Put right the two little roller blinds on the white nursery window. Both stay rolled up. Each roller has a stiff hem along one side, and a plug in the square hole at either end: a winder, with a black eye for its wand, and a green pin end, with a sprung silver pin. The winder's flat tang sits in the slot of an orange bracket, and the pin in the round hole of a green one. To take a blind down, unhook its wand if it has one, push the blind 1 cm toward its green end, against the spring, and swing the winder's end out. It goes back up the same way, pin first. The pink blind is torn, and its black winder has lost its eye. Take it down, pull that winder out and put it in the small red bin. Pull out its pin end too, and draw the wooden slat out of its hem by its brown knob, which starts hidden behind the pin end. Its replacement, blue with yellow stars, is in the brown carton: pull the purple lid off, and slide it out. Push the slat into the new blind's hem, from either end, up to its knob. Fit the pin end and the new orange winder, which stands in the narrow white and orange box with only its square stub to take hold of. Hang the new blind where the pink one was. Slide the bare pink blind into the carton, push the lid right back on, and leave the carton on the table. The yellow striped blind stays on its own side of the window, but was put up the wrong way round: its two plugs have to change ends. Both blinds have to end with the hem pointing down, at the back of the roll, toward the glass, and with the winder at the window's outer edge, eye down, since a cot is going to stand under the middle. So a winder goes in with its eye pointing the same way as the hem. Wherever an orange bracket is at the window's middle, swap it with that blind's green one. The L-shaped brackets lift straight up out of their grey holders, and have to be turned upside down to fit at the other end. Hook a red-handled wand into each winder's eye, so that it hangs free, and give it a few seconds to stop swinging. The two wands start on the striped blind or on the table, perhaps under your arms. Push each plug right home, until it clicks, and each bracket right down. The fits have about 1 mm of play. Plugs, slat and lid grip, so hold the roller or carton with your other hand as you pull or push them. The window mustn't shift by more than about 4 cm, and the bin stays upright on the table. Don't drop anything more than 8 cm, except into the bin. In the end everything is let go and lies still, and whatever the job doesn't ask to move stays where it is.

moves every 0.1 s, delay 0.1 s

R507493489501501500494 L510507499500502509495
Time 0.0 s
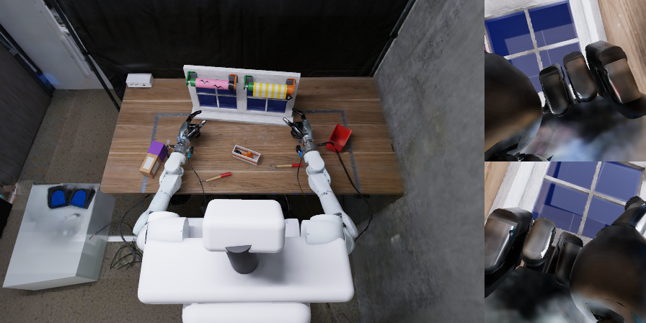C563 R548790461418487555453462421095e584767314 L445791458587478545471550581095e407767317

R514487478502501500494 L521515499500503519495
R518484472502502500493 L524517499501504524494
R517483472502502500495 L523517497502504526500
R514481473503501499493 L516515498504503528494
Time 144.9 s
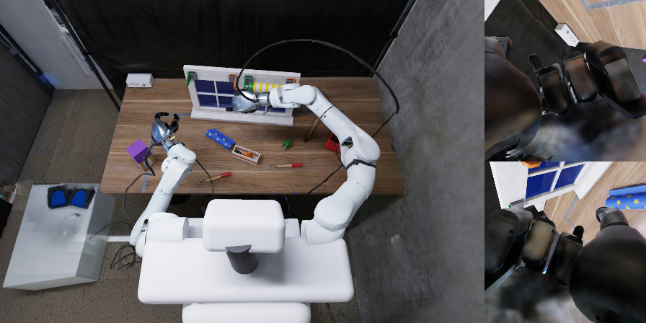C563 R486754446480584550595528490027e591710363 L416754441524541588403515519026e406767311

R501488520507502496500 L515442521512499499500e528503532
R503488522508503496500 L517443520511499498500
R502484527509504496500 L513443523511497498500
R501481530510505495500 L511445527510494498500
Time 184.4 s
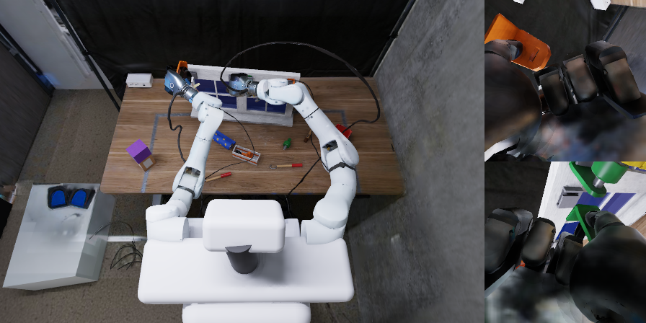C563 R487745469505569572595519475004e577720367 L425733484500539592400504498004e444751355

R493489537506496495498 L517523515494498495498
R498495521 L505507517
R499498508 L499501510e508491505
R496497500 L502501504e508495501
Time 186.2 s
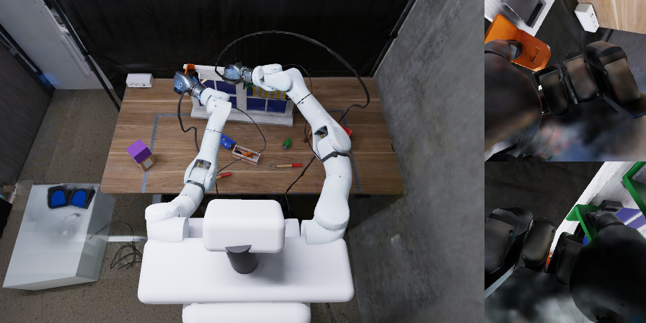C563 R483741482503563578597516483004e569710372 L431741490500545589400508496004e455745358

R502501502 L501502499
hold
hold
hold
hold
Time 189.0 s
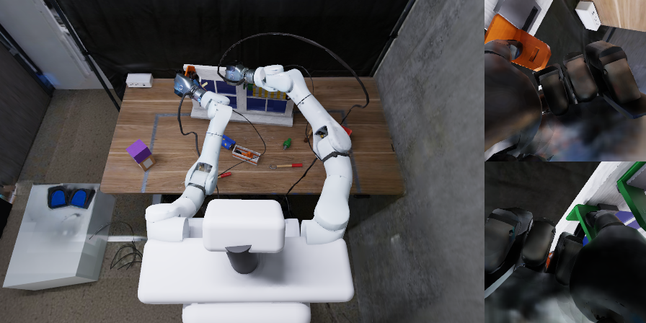C563 R484744483502563578598516485004e569710372 L430744490500543590400506497004e456746356

L500504500
L500504500
L500504500
L500504500
L500498500
L500493500
L499493500499497502498
L498493501499494503498
L499494502500496502498
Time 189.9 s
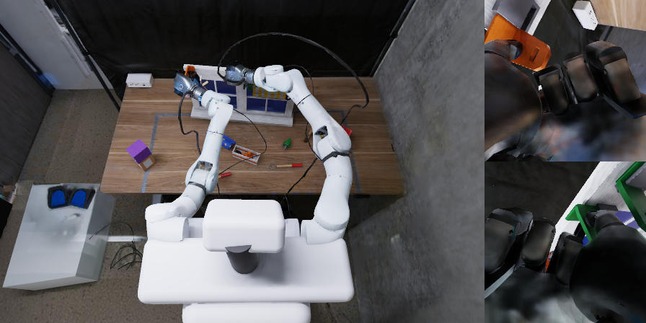C563 R484744483502563578598516485004e569710372 L430744490497546589400505494004e457745357

L499494502
L498494500
L499494500
L499494500
L499494500
L499495501
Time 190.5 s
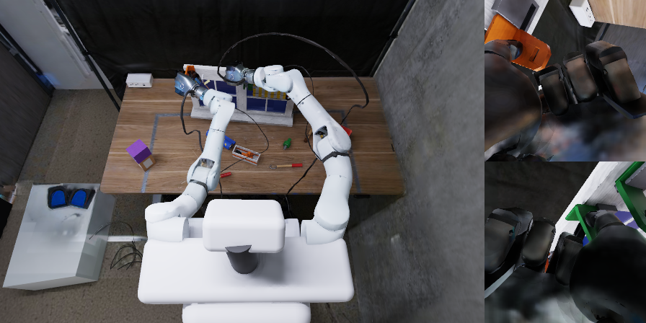C563 R484744483502563578598516485004e569710372 L430743490494546589400504492004e458743358

L500497501
L500498500
hold
hold
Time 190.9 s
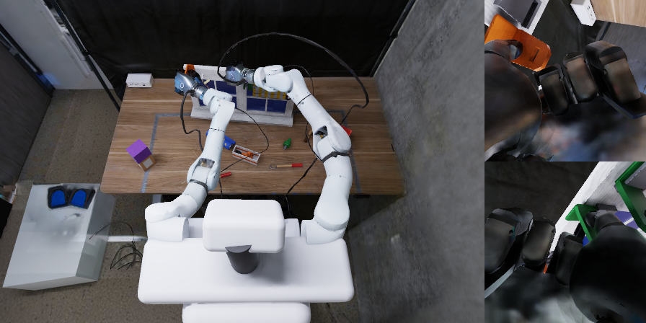C563 R484744483502563578598516485004e569710372 L430742491494545589400504491004e458742358

hold
L500501500499500500498
L499502500
L500501501499499501498
L500502501
L500502501
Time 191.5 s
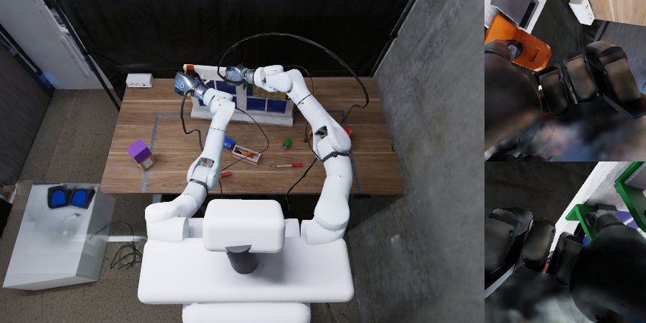C563 R484744483502563578598516485004e569710372 L430743491493546588400503491004e458742359

L500504500
L500506500e505502497
L500508500e506502496
L501511500
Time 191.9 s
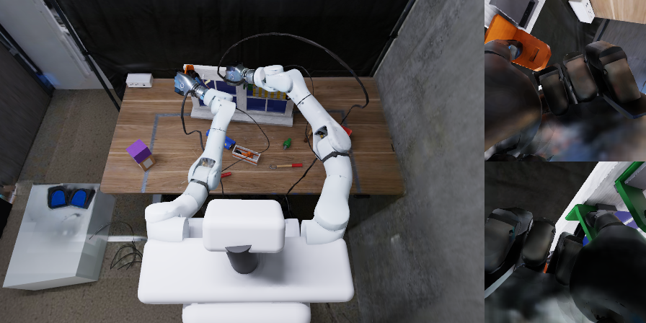C563 R484744483502563578598516485004e569710372 L430743491492546589401502490004e459742358

L500507500
L500504500
L500503499
L500503499
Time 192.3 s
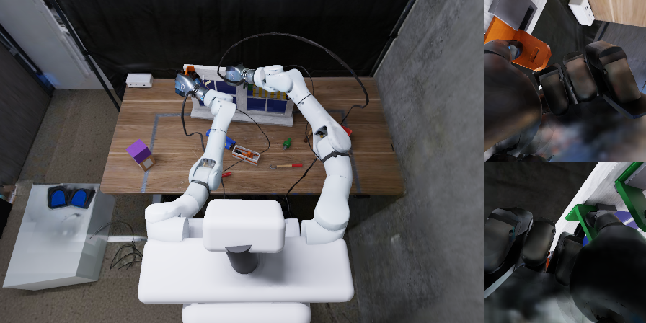C563 R484744483502563578598516485004e569710372 L430745491493546589400503490004e460742358

L500503499
L500503499
L500503500
L500503500
L500502500
L500502500
L500502499
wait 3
R500502500 L500504500
R500505500 L500507500
R500507500 L500509500
R500507500 L499506500
R500508500 L499505500
R501508500 L499505500
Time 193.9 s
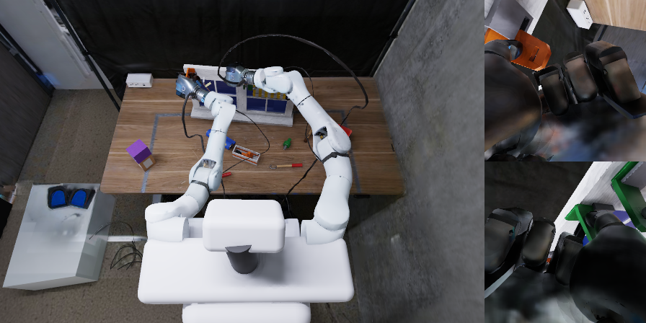C563 R484746483501563578598516485004e569711372 L430748491493546588400503491004e460743357

R501506500 L499502500
R501504500
R501503500
R501503500
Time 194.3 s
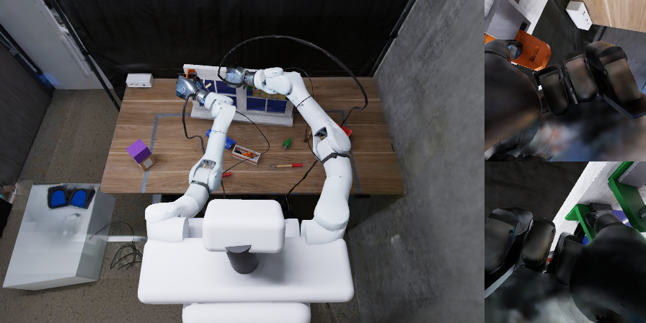C563 R484747483501563578598516485004e569712372 L430750491493546588400503491004e460743357

R501502500
R501502500
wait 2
R500505500 L500503500
R500509500 L500507500
R500512499 L500510500
R500514499 L500511500
R500514499 L500507500
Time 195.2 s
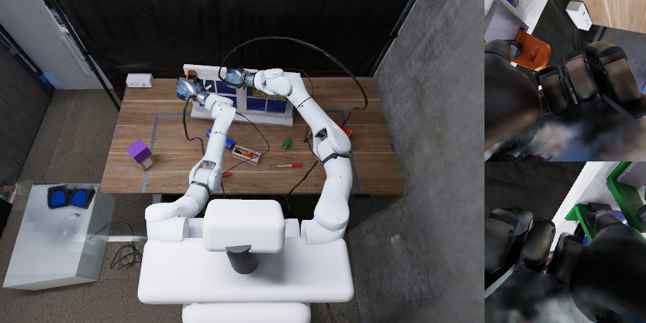C563 R484748484501562578598517486004e569712372 L430752491493546589400503490004e460743357

R500513499 L500504500
R501513499499501499514 L500503500500500500514
R501512499499501499507 L500503500500500500506
R501512499 L500502500
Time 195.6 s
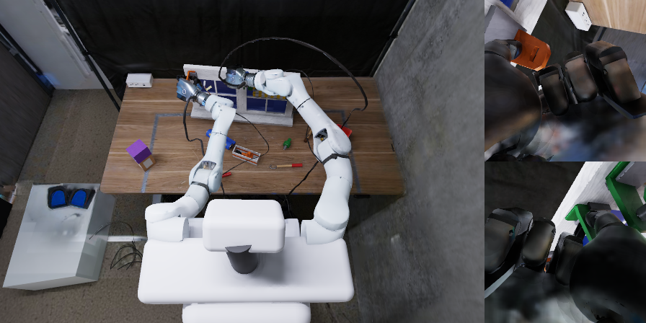C563 R484750483501563578598517486006e569713371 L430753491492546589401502490007e460744357

R501501502 L501498501
R501500502 L501498501
R501499502
R501499502
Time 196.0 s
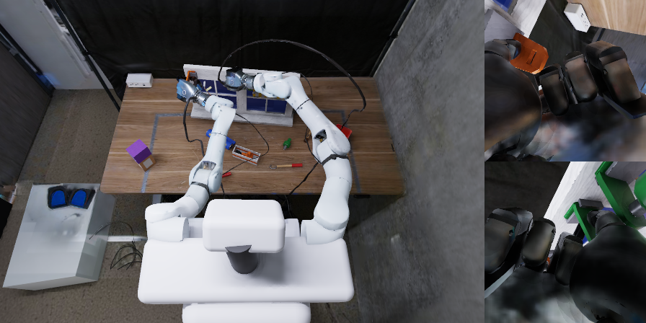C563 R484752483501563577598516485007e569714371 L430754491492546588401503490007e460744356

R502497501500500500516 L501500498500501500516
R503495500500500500516 L502501496500501500516
R503496500500500500507 L502501497500500500507
R503498500
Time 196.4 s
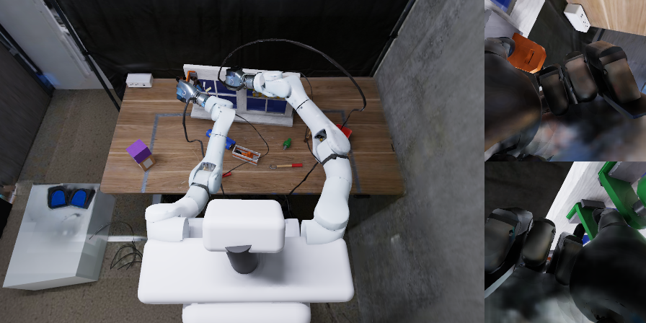C563 R484751483501563578598516485018e569714371 L430754490493546588400503491018e460745356

R502499500
R502499500
R502499500
R502499500
R502499501
R502499501
R502500501
R502500501
R502499501
R502499501
hold
R502492491 L500494489
R502484482 L501488478
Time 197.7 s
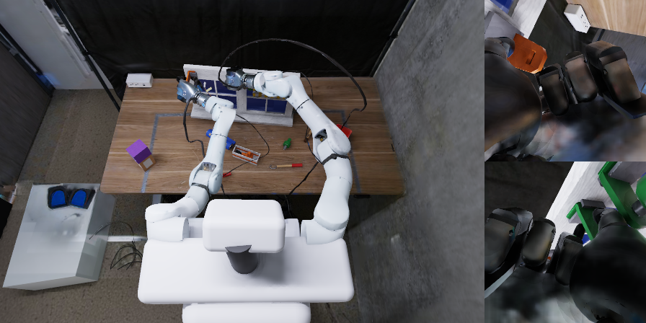C563 R484750482501563577598516485019e570714371 L430753489493546588400503490019e460746355

R499481477 L504485474
R493480474 L504485474
R501476476 L486481483504504499500
R513474479 L469476491508507498500
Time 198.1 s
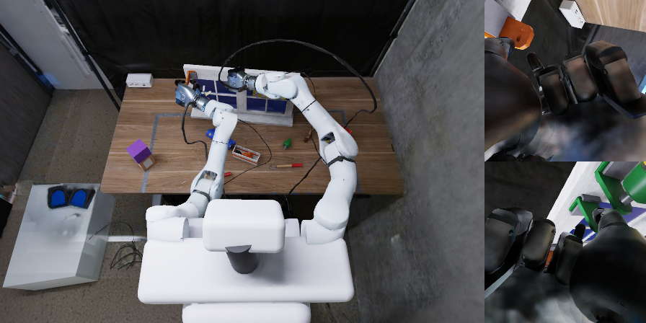C563 R487744474503564577598515484019e576714369 L430748480494546589400503492019e458752349

R524479488 L480463504511515502500
R523483493 L507453516513524504500
R520488498 L532454515511527507500
R517489500501499502500 L544461511508527509500
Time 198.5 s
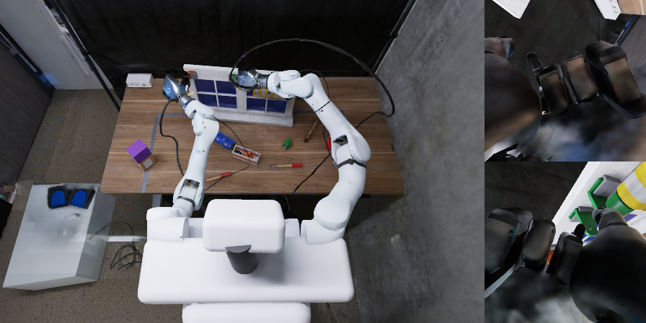C563 R498738471503564577598515484019e585713366 L426733483516533593401500517019e440760345

R514490502 L556473505505527511500
R514492503 L557481500503526512500
R513493503 L561492494501526513500
R515493504502499501500 L560498489500525514500
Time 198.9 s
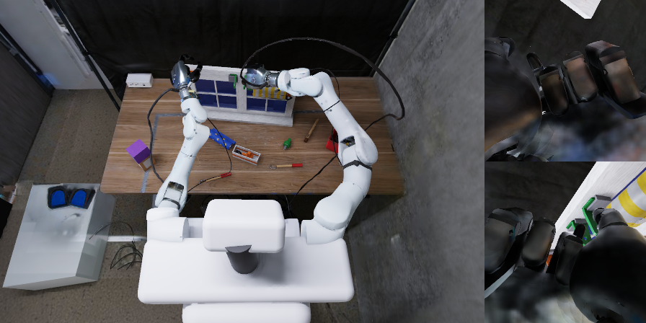C563 R506736472502563577598516484019e590712364 L447723485545531583416484552019e424760343

R514493504 L559508483498524514505
R513494504 L557515479497523514505
R512494504 L552521475496522515500
R514495504 L549525472496522515500
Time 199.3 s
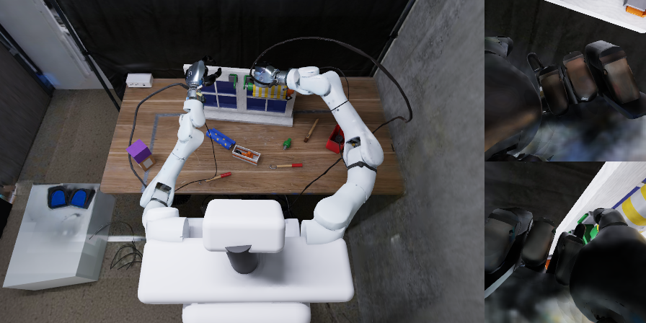C563 R514735474502562578598516485019e593710362 L470726478563544564442472577023e412756341

R513496503 L543531469495521515500
R512497503 L538536467494519515500
R512496503 L532540465494518515500
R512496502 L529541463493518515500
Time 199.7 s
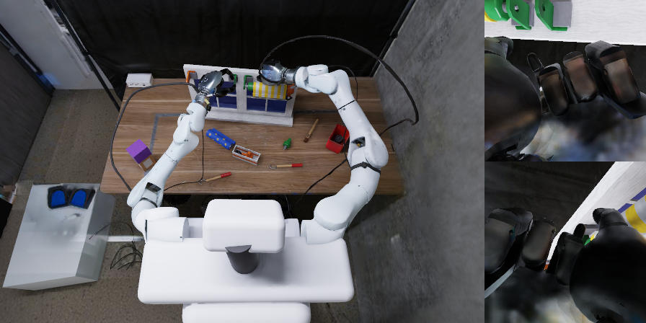C563 R522735475502562578597516485019e596709360 L486739466567562541473468591023e403752340

R512496502 L522544462493517516500
R512497502 L518544461493516515500
R511497501 L513547461493515515500
R511497501500499500500 L510548461493514515500
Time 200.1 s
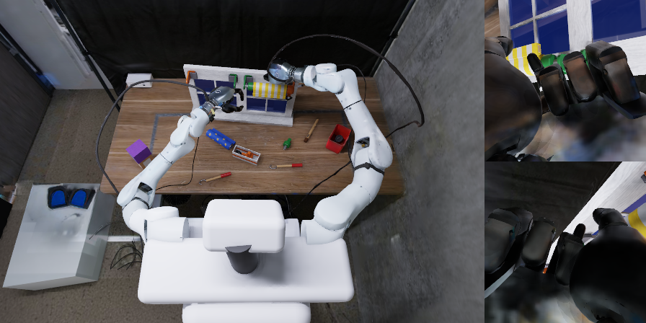C563 R529734476502562578597516484019e598707359 L494756451558579520502475597023e396748338

R510496501 L506548461493513515500
R510496501 L504548461493513515500
R509496500 L502549462493512515500
R508496500 L502551463493511514500
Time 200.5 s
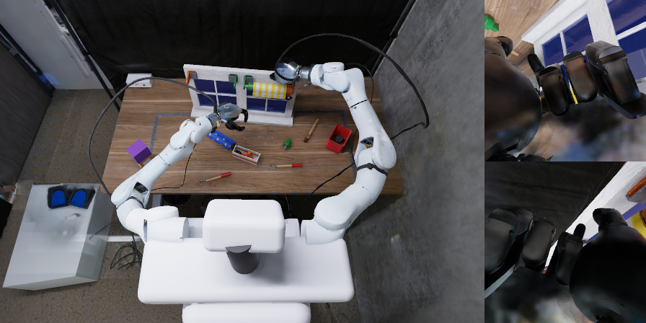C563 R536734477503563578598516484019e600706358 L496775436542591503524486596023e393745338

R505495500499499501500 L507553467493510513500
R504495500 L512554470494509512500
R500495500 L514545481496505507500
R497496499 L511538489498502503500
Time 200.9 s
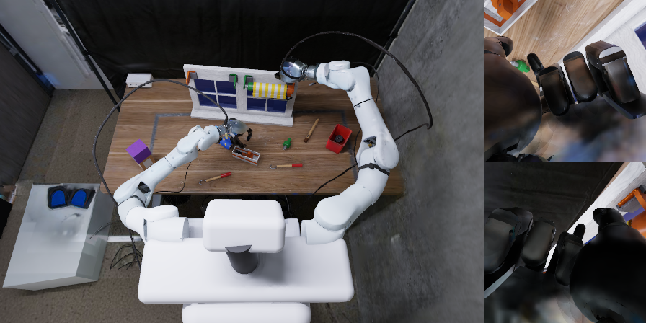C563 R540733477503564577597516484019e601704357 L499795424525596492537498593023e394746339

R495497499 L504522496
R494497499 L501510495
R494497499 L500502498
R493497499
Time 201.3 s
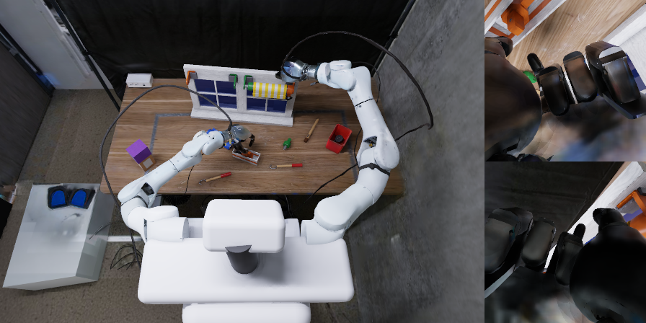C563 R541733477502564577597516484019e601704357 L501802423524597490538500592023e397748339

R494497499
R495498500
R497499500
hold
hold
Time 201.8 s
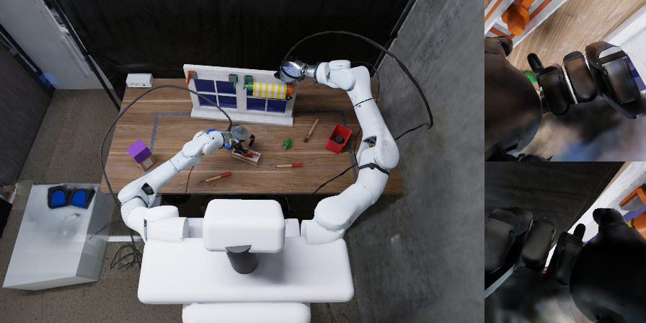C563 R540732477501563577598516485019e601704357 L501802423524597490538500592023e397748339

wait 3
L500507500
L500515500
L499520499
L500520498499501500500
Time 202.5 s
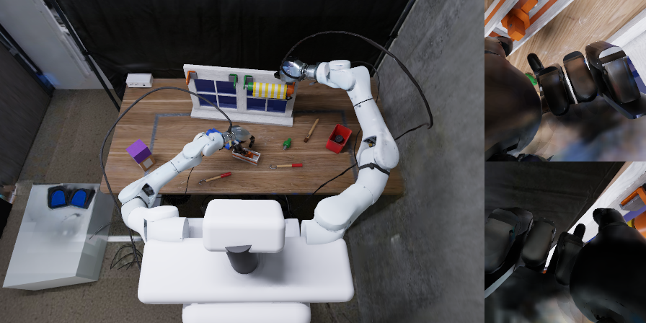C563 R539732477501563577598516485019e601704357 L501805423524597491538500592023e397749338

L500517499
L500514500
L500510500
L500507500
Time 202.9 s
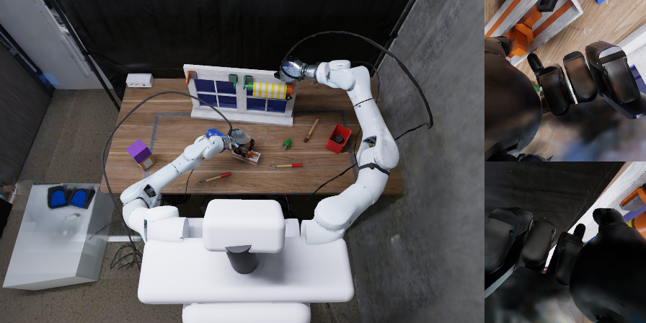C563 R539732477501563577598516485019e601704357 L500811422524597490539500592023e398750338

L502504500500500500491
L504502500500500500491
L503501500500500500481
L500501500500500500484
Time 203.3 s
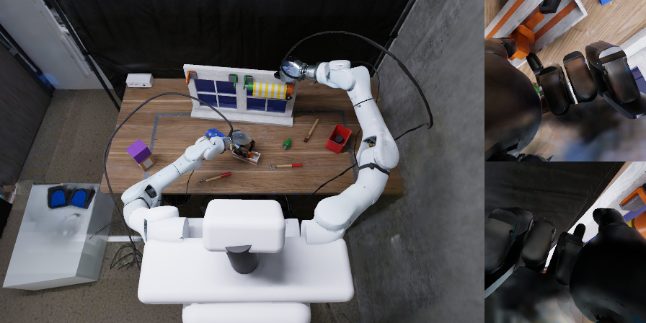C563 R539732477501563577598516485019e601704357 L501813422524597490539500592015e399750338

L500501501500500500488
L500501501500500500488
L499501501500500501488
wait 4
L499488500
L499475500
L502465501
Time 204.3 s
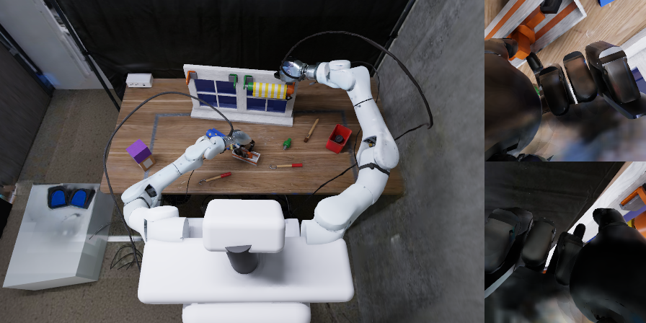C563 R539732477501563577598516485019e601704357 L501811422522597489539502592014e399750338

L504461502
L503462501
L502462502
R511494499509500496506 L501465501499500497490
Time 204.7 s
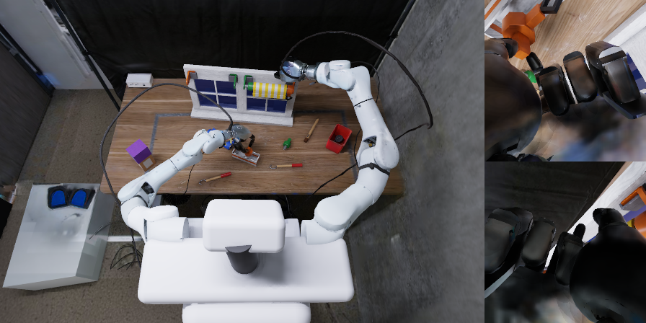C563 R539732477501563577598516485019e602704356 L501799422522597489539502592014e396747340

R523489499518500492506 L500468501497499496490
R528502492523499490509 L498474500493499494490
R522515486525497490507 L498478499490499492490
R503526468523492489509 L495482501488498491490
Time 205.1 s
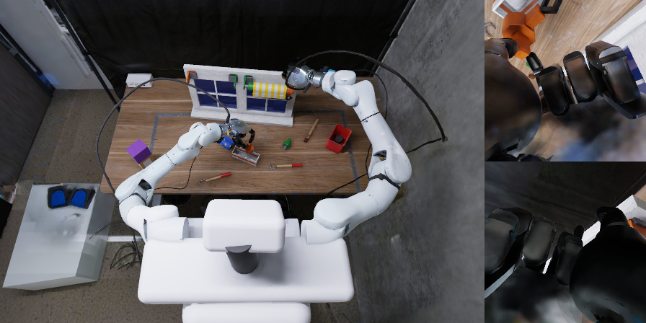C563 R549730476507539592599509489028e611708345 L501788421529594480538508592014e395745341

R487526455521489489506 L495483501488497490490
R471520448517486491508 L496483502490497490490
R466518448513485492507 L497483502492498490490
R463515449510485494509 L498484502493498491490
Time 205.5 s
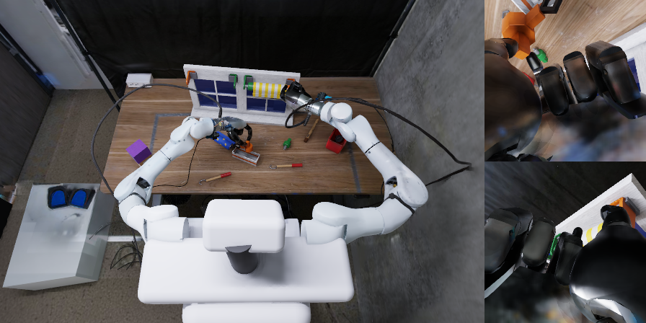C563 R544738459496511599600495505038e620712326 L499783420542584466537519591014e395744341

R463516449507485495507 L498484503493498492490
R463515449506485496509 L498484503494498492490
R464514450506486497507 L497483504495498492490
R464515451505486498506 L497482504495499491490
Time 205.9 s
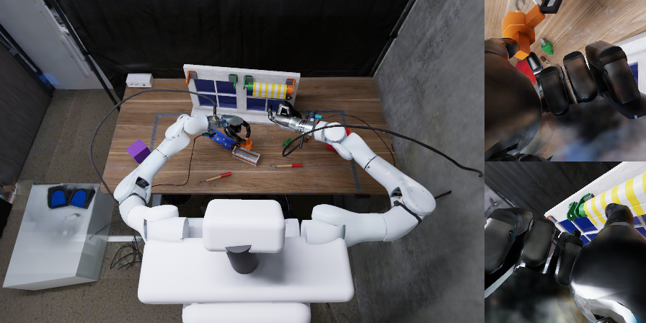C563 R529742439475500597596486525049e623711318 L498777421552575459536524590014e395744341

R464515452504486499500 L498481504495499491490
R466518452503486498500e500510491 L496480506494498491490
R468522451503486498500e499513492 L496477506494497490490
R474531459503487497500 L494473508495497489490
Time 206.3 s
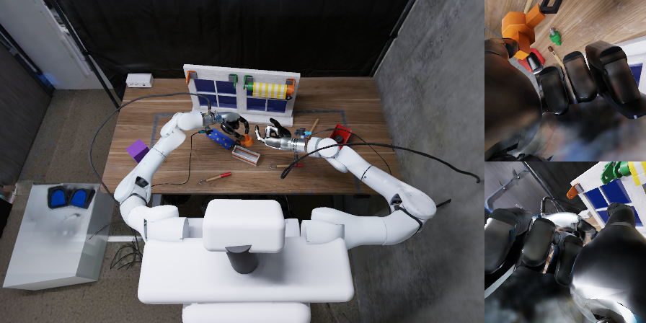C563 R514749419456495589588481543053e623714315 L496771422561564454537528588014e395744341

R479542465502488496500 L493470509495497489490
R484536489500494496500 L494476507497498492490
R485524508499498497500 L497484505498499494490
R492508512 L500491502499500497490
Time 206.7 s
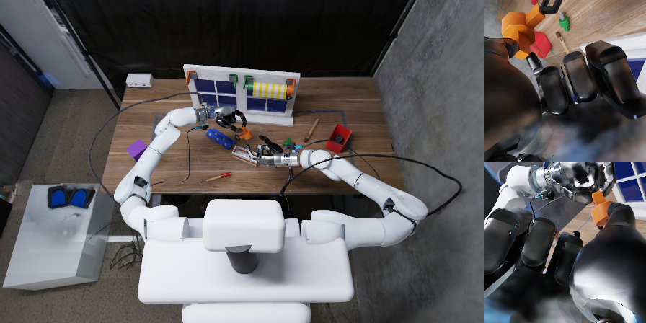C563 R506762408443496582581476554053e621721315 L494762425570554452538529588014e395744341

R499502506e497509501 L500495500
R502501503e499505498 L501495500
R502500503 L501496500
R502500503 L501496500
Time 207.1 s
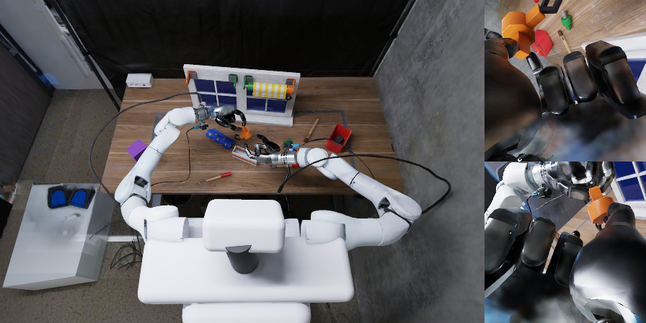C563 R503764411443496582580475555053e620725317 L494761425571551451538530587014e395744341

R501500502 L501496500
L501496500
L501497500
L501498500
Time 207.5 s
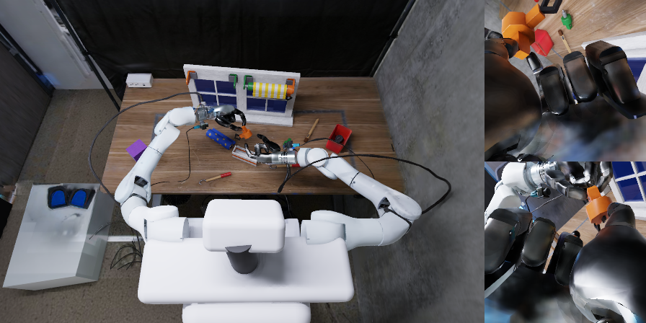C563 R504764411443496582580475554053e620725317 L494761425571551452538530587014e395744341

hold
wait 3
R496501506
R492502512
R490501514501501500500
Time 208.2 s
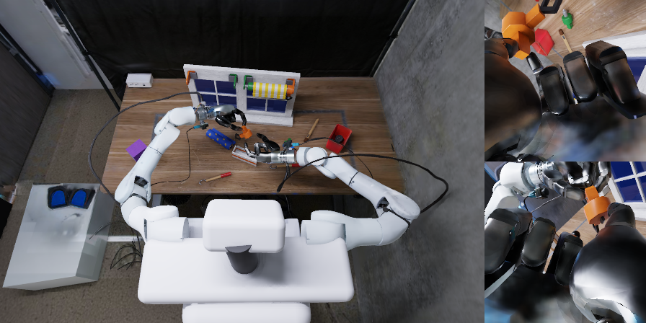C563 R503764413443496582580475554053e619727318 L494760425571551452539529587014e395744341

R490502514502501499500
R491501512
R493500510
R496500507
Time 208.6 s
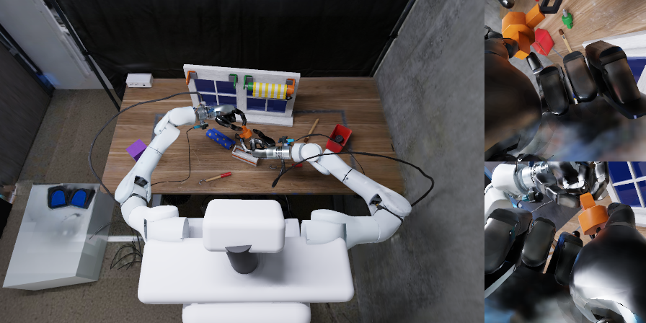C563 R499765418444495583581473553053e616732322 L494760425571551452539529587013e395744341

R497500504
R498502502500500500483e497507500
R499504500500500500483e497507499
R500503500500500500469
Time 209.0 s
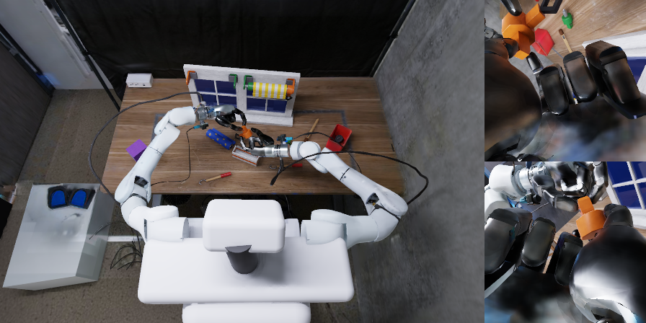C563 R498765420444495583581473552042e614734323 L494760425571551452539529587013e395744341

R499502499500499500476
R499501498500499500480
R499501498499500500480
R499501498499500500480
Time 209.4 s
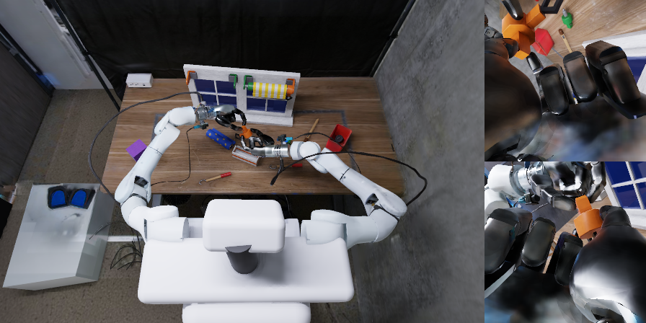C563 R498765421444494583581473552036e614734323 L494760425571551452538529588013e395744341

R499501498
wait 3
L500500499500500500514
hold
hold
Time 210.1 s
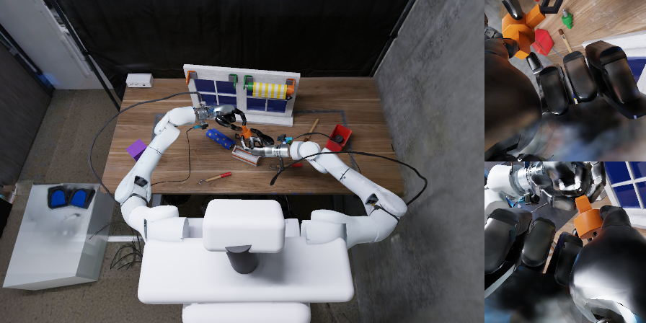C563 R498766420444495583581473553036e614734323 L494760425571551452539529587017e395744341

R501498502 L498502501500499500493
R501498502 L498502501500499500491
R501498502
R501498502
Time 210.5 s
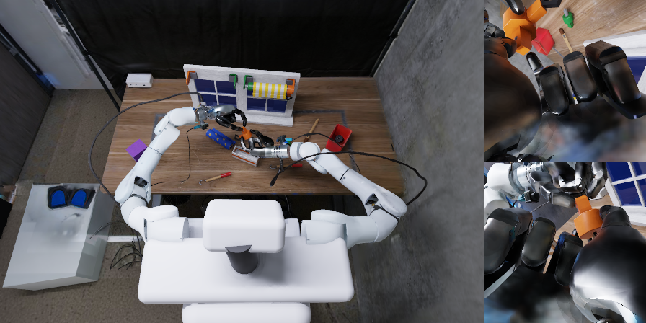C563 R498766420444496583581474553036e614734323 L494760425571551452539529588016e395744341

R501498501
R500498501
L499501500500500500512
L497501500500500500512
L490494506500500500506
L484487512
